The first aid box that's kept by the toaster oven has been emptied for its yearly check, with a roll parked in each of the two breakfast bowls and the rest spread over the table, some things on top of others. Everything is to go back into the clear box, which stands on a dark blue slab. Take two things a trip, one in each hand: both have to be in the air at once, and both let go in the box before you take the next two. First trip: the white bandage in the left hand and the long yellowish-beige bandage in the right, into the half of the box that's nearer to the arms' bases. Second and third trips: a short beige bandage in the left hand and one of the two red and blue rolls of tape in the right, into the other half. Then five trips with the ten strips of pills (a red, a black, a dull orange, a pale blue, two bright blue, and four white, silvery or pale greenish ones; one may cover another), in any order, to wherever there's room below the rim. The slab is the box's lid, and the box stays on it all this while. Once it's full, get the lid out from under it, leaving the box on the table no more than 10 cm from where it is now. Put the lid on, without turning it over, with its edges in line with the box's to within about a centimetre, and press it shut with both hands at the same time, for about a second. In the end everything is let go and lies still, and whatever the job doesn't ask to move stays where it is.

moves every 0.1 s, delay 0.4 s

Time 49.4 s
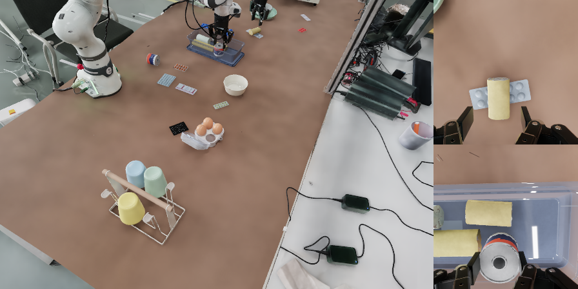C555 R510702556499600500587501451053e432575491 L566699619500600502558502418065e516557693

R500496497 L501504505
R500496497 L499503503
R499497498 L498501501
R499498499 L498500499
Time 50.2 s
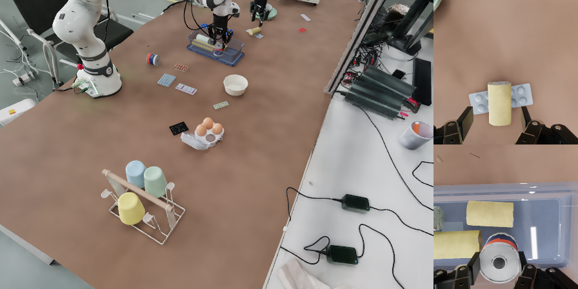C555 R509702557501600499587499451053e431574492 L567701621500600500558500419065e517557693

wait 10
R500501501501500501514 L499507499
R500501501501500501510 L499514499
R500501501501500501510 L499522500
R500501501501500501505 L499529500
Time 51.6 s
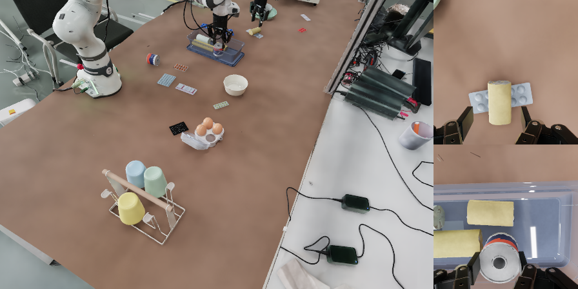C555 R509702557501600499587499451053e431574492 L566701621500600500558500419065e517557693

R501491502 L500531500
R502480504 L502530501
R499467504501499501524 L503525501
R495456503501498501524 L504520501
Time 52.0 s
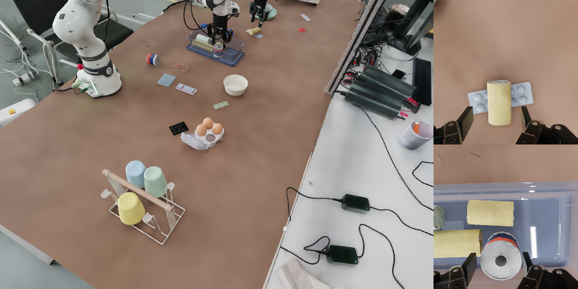C555 R509702557501600499587499451063e431574492 L566704620499600499558500419065e518558692

R481460497500497501523 L505513500
R467468491500496501511 L506509500
R455481486500496501500 L506506500
R447490481499495500500 L506505500
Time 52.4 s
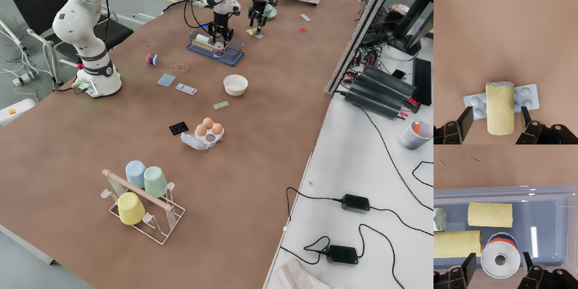C555 R510699558500600500587500450071e430573492 L565710620498600499558500419065e521560689

R445494479499495499500 L506505500
R445495479500495499500 L506505500
R446495479500496498500 L506505500
R448494479500496498500 L505505499
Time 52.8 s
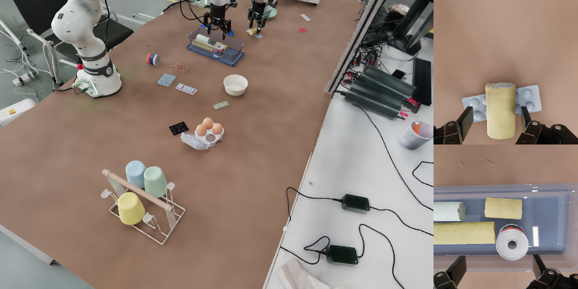C555 R501690557499600500588501452087e422566491 L565712620498600499558500419065e522561688

R450494478499496497500 L503504498
R450494478499496497500 L501502498
R452494478499496497500
R452494477498496496500
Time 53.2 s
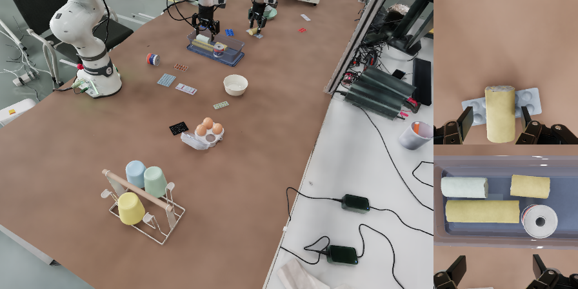C555 R486690553497600501589503455087e411559491 L566712621499600500558500418065e522561687

R454494476498496495500
R455494476498495495500
R456493475497495495500
R457493477497495494500
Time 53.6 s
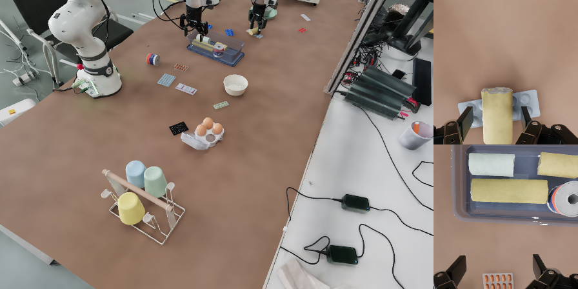C555 R473690551496600502590505457087e399554493 L566713620500600500558500419065e523562687

R457492479498496494500
R457492479498496494500
R458492478498496494500
R458491478499495494500
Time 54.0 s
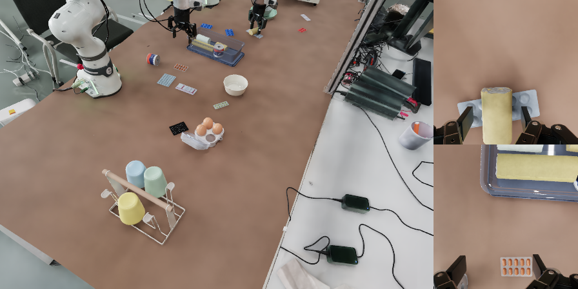C555 R459691546495600502591506460087e383550498 L566713620500600500558500419065e523562687

R457493479499495495500
R456495479499495496500
R458501480499495496500
R460507482500496496500
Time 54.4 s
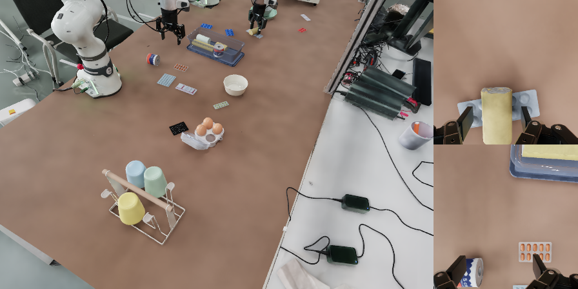C555 R445691542496600501593504462087e366550501 L566713620500600500558500419065e523562687

R468515485500496496500
R477519488501497496500
R485520491501498497500
R491520494501498498500
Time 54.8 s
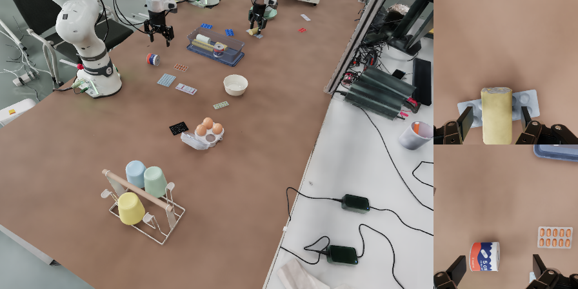C555 R431692538497600499594503465087e351552498 L566713620500600500558500419065e523562687

R494519499501498498500e514497508
R496518503502498499500e519496510
R497516503
R500512502
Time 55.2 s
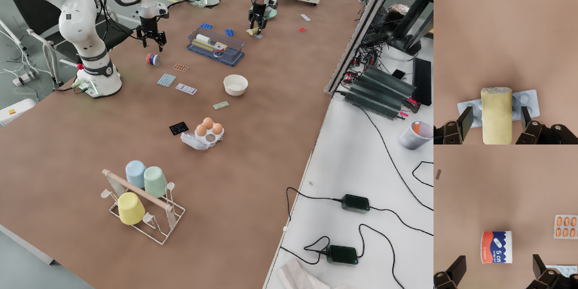C555 R424698534499600499594501466087e346553495 L566713620500600500558500419065e523562687

R501511501
R502511502
R501512502 L499500502
R501511502
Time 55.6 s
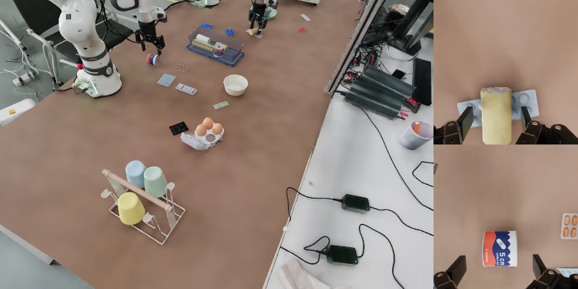C555 R422703533500600499594500466087e350552497 L566713620500600500558500419065e523562687

R501508501
R501506501
R502503501
R502502502
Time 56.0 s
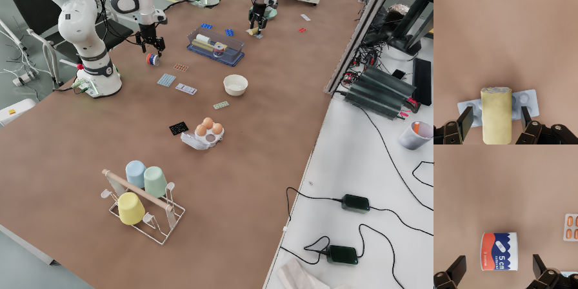C555 R422705533500600499594500466087e354551498 L566713620500600500558500419065e523562687

R503501502
R503501502
R502501501
hold
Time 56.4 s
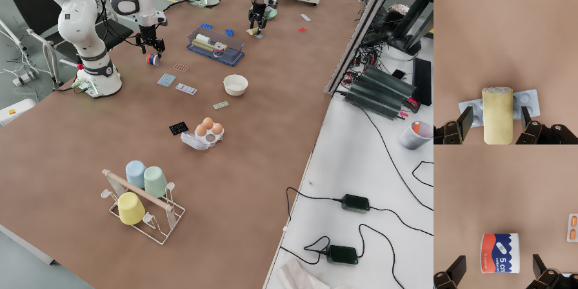C555 R421706533499600500594501466087e357551499 L566713620500600500558500419065e523562687

hold
hold
hold
hold
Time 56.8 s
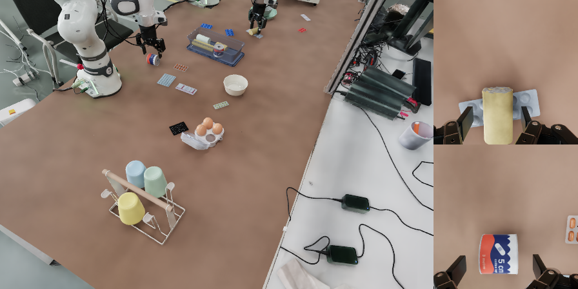C555 R422706534500600500595500467087e357551499 L566713620500600500558500419065e523562687

hold
R500500501500500500460 L500500499500501500460
R500500501500500500460 L500500499500501500460
R500500501500500500460 L500500499500501500460
R500500501500500500460 L500500499500501500460
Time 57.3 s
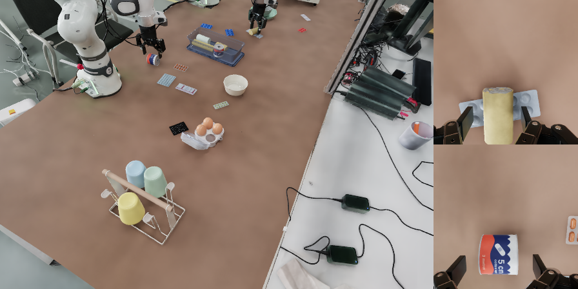C555 R422707534500600500595500468087e358551500 L566713621500600500558500419065e523562687

R500500501500500500460 L500500499500501500464
R500500500500500500460 L500500499500501500465
R500500500500500500460 L500500499500501500466
R500500500500500500460 L500500499500501500466
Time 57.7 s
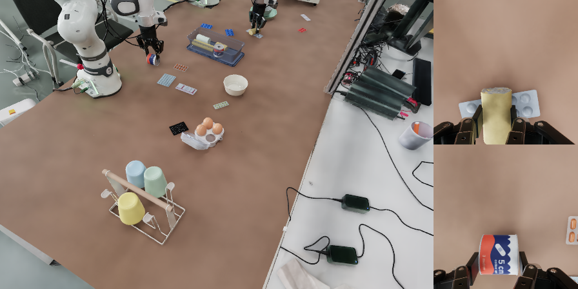C555 R422707534500600500595500468052e358551500 L566713621500600500558500419036e523562687

hold
hold
hold
hold
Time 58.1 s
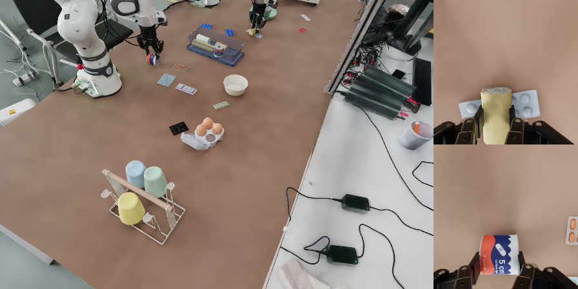C555 R422707534500600500595500468050e358551500 L566713621500600500558500418034e522562687

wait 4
R500494501 L501490500
R500488501 L501480500
R500479501 L500467499500505500490
R501470500 L500456497499510500490
R504462499500501499490 L497451493499514500490
R506457499 L494450490499515501490
R508456499500502497490 L489455484499515501490
R509457498499502497490e440523487 L485460477498515502490
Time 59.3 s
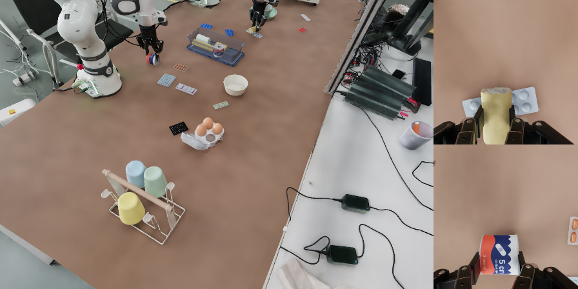C555 R421706534498600500595502467050e356551499 L566708621500600501555501416034e520560689

R512459498499502497490e451521492 L481468470498516502490
R515461497499502497490 L478475464498516503490
R520464496498502498490 L475483460498516503490
R524467495498502498490 L473489456498516503490
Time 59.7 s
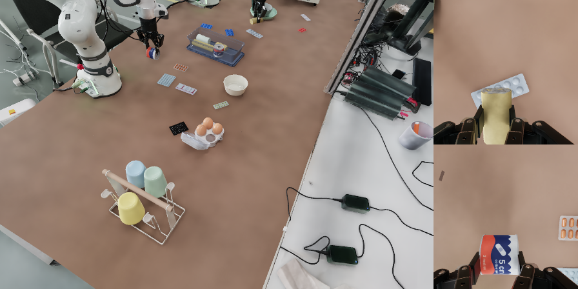C555 R423696535498600501594503465050e343555496 L565692618502600502537501407034e513555695

R527471496498503499490 L472495454498516503490
R529474496498503500490 L473500452499516504490
R530478497497503500490 L474505451499516504490
R530483498497502501490 L476509449500517504490
